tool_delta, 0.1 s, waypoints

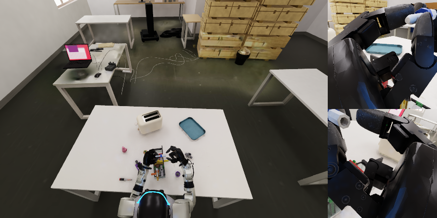R 20 865 360, -97 -17 -16, -9 -37 93, 26, tips 5 67 131, 3 102 127, -40 44 61. L -39 869 354, 84 -54 -12, 7 32 -94, 8, tips -1 -80 128, 0 -91 130, -41 -42 56. Camera 1088, 0 74 67, 100 0 0

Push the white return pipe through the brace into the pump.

R498499515500500504507t500500500i500499500 L500501500499500501492t500500500i500500500
